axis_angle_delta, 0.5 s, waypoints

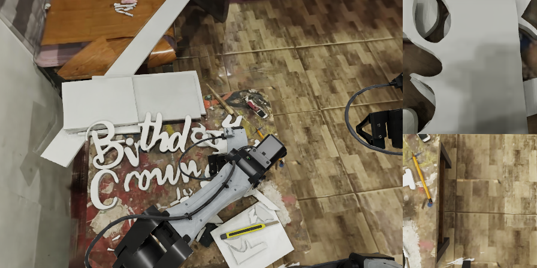R 277 -352 312, 48 1 -88, 0 -100 -1, 98. L 350 -74 52, 53 6 -84, 1 -100 -6, 96. Camera 91 54 800, 43 -7 -90, -17 -99 0

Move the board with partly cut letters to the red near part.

right position: 0.0 0.0 0.0
left position: -0.4 0.4 -2.1; rotation: 0.75 0.63 -0.17 2.9; gripper: 9.8
